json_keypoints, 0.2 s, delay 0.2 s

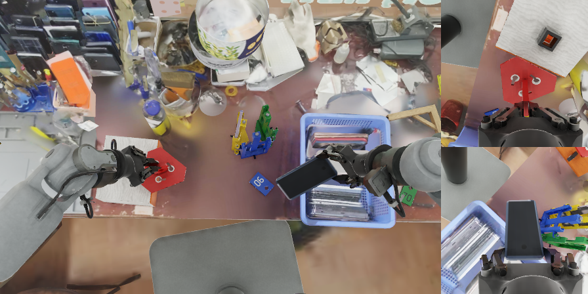R 336 -279 213, 22 33 -92, 81 46 36, 67. L 414 125 190, 9 -46 -88, 98 20 0, 10. Camera 177 11 1228, 24 -4 -97, -18 -98 0
{"right": {"points": [309.0, -318.8, 322.8, 300.4, -299.6, 196.9, 370.8, -259.1, 228.3]}, "left": {"points": [403.0, 180.4, 295.4, 428.9, 127.7, 189.7, 399.6, 121.8, 189.7]}}

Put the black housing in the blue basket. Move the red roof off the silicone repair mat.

{"right": {"points": [298.6, -354.1, 302.6, 285.0, -317.1, 183.0, 353.7, -292.9, 207.3]}, "left": {"points": [407.0, 126.4, 280.2, 417.0, 69.7, 174.4, 396.7, 69.6, 174.5]}}
